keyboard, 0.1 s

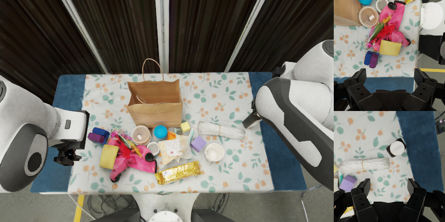R 332 635 247, 1 100 -1, 96 -1 -27, 66. L -283 580 136, 1 100 2, 0 2 -100, 85. Camera 896, -2 92 38, 100 3 0

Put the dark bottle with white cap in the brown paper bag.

R> d5 f5 w6 q4 x1
